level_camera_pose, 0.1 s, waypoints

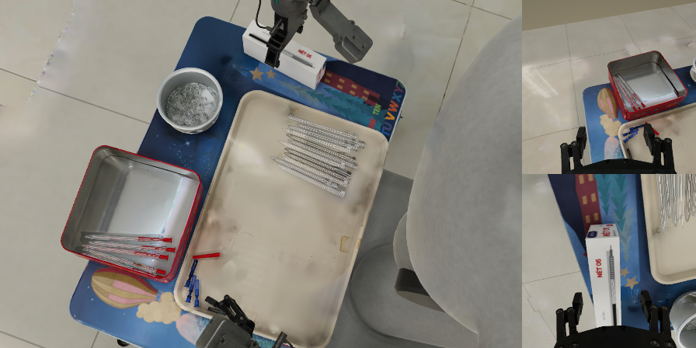R 43 1017 510, 1 100 -1, -53 0 -85, 69. L -79 874 26, -72 55 42, 52 2 85, 70. Camera 1107, 0 96 26, 100 0 0
R511754377501600499447500415069 L480718257428555542552502585070

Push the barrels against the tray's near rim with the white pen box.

R510754380501600500450500413070
